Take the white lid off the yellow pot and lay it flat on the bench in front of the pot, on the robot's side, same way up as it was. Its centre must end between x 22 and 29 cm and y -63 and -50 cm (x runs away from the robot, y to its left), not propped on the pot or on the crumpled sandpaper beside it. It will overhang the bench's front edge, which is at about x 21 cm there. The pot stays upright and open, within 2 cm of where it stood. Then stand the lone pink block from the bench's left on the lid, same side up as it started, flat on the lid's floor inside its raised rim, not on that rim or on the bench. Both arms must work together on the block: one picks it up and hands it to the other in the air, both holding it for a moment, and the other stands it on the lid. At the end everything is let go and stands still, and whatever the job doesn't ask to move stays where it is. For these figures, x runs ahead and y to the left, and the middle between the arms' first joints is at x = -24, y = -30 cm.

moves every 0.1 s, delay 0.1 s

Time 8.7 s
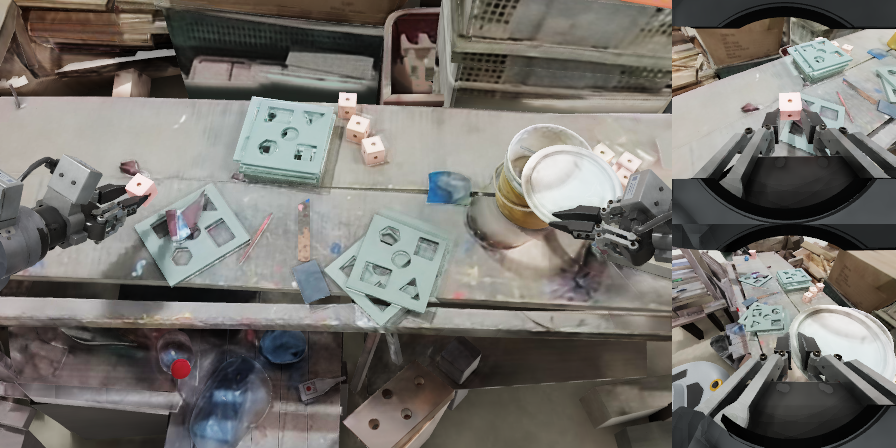C560 R570677353425553540545497589013e661633240 L435691374546559566582501442029e389649235

R502511451498497497500 L567494479500522499490
R503519452497497496500 L566497479500522500490
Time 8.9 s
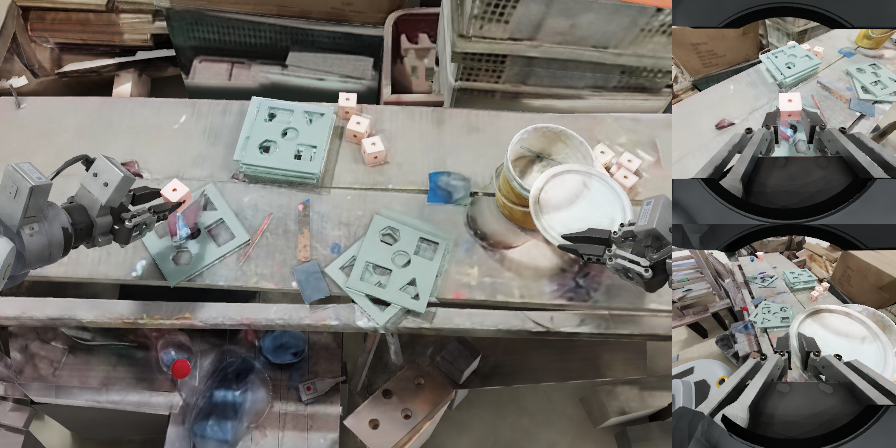C560 R571676344424552539544496590013e663614235 L449689370556559558571501430029e390650238

R503538469496498497500 L566498479500522500490
R502548489497499499500 L566498479501522500490
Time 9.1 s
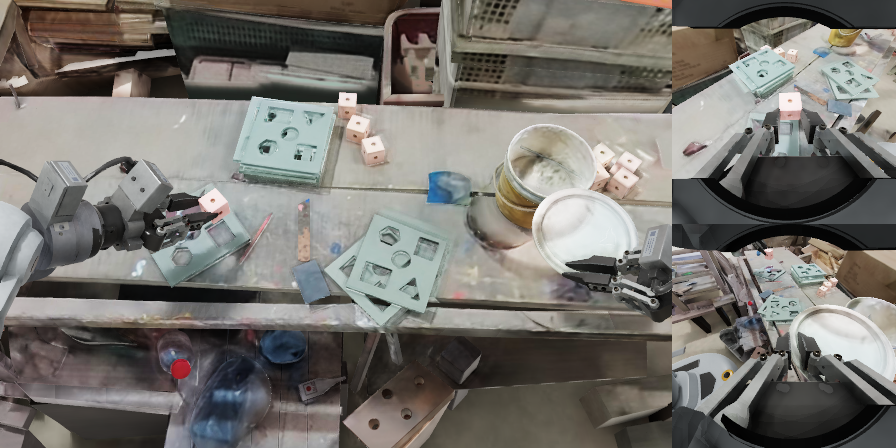C560 R571680336425555537542496591013e662600235 L463689366565559548559500419029e392651243

R501547503 L565499479501523500490
R502541509 L566499479500523500490
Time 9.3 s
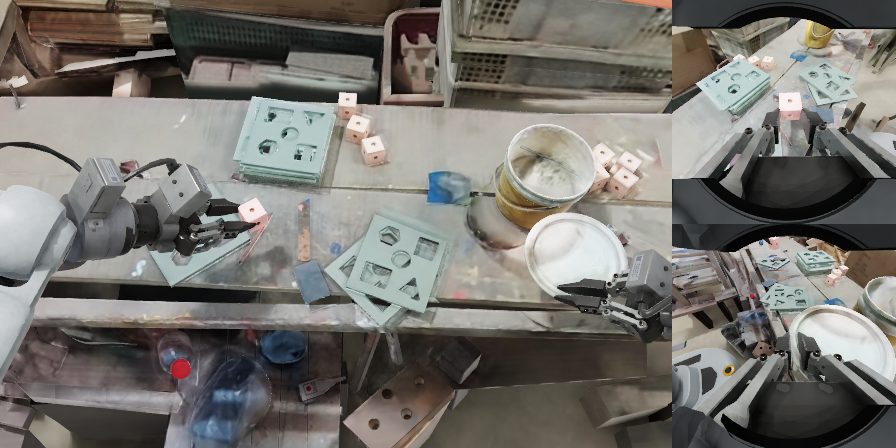C560 R571692335425556535541498591013e663610235 L480689361573559534541501409029e395654250

R502533511 L564499481500522500490
R502529510 L563499481500523500490
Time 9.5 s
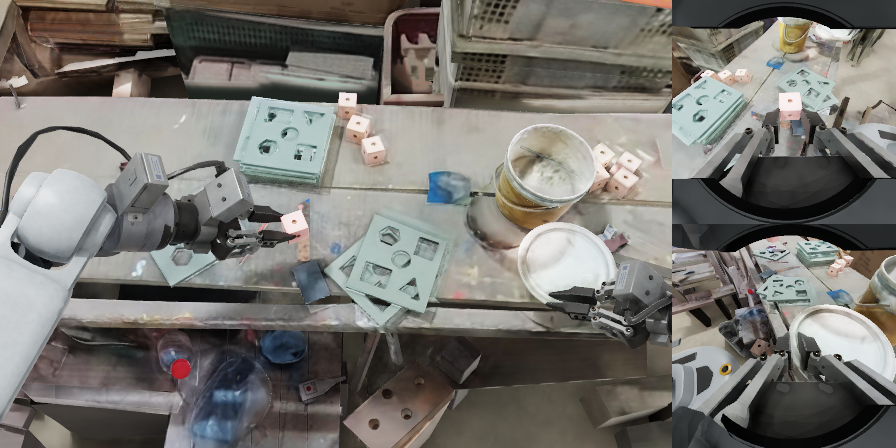C560 R571698336425556535541498591013e663619235 L490689358577559524530501404029e398655256

R503523510 L562500480500523500490
R502522507 L562500481500522500490
